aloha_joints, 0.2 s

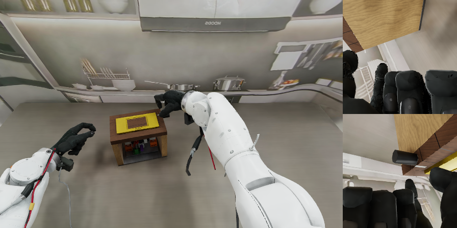R joints 139 93 -108 -40 -73 -25 19, 651 42 179, -13 68 -72, -99 -17 3, 27, tips -21 -130 178, -19 -170 178, -15 -132 119, 0 -126 108, 13 -127 98. L joints 76 -70 -99 -60 11 -12 -27, 574 298 127, 42 -88 20, 81 27 -53, 35, tips -16 133 190, -14 178 186, -9 142 118, 2 139 106, 16 129 87. Camera 96 -6 694, 72 1 -69, 3 -100 1
[1.327, -1.224, -1.728, -1.041, 0.188, -0.212, -0.465, 0.35, -0.016, 0.133, 0.190, -0.014, 0.178, 0.186, -0.009, 0.142, 0.118, 0.002, 0.139, 0.106, 0.016, 0.129, 0.087, 2.423, 1.629, -1.884, -0.705, -1.268, -0.444, 0.325, 0.29, -0.021, -0.130, 0.178, -0.019, -0.170, 0.178, -0.015, -0.132, 0.119, 0.000, -0.126, 0.108, 0.013, -0.127, 0.098]

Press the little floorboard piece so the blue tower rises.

[1.327, -1.135, -1.703, -1.057, 0.265, -0.208, -0.482, 0.37, -0.016, 0.133, 0.190, -0.014, 0.178, 0.186, -0.009, 0.142, 0.118, 0.002, 0.139, 0.106, 0.016, 0.129, 0.087, 2.405, 1.687, -1.880, -0.793, -1.270, -0.298, 0.484, 0.32, -0.021, -0.130, 0.178, -0.019, -0.170, 0.178, -0.015, -0.132, 0.119, 0.000, -0.126, 0.108, 0.013, -0.127, 0.098]
